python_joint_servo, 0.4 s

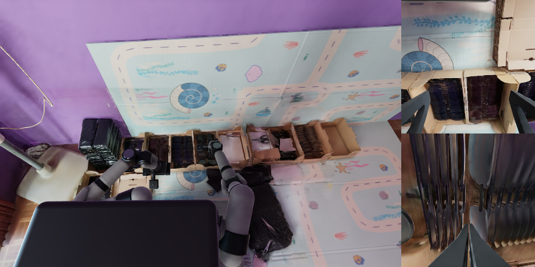R joints -19 1 -18 -58 -74 10 -63, 552 -127 43, 16 2 -99, 98 7 16, 1. L joints -4 73 -7 -142 -24 -50 -92, 309 177 278, 1 0 -100, 0 100 0, 89. Camera -112 -42 1355, 52 0 -85, -2 -100 -1
right.servo_j([-0.330, 0.023, -0.318, -1.012, -1.291, 0.174, -1.108])
right.gripper.move(0.001)
left.servo_j([-0.074, 1.274, -0.118, -2.479, -0.415, -0.875, -1.613])
left.gripper.move(0.089)

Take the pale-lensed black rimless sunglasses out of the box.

right.servo_j([-0.331, 0.038, -0.332, -1.057, -1.279, 0.190, -1.125])
right.gripper.move(0.013)
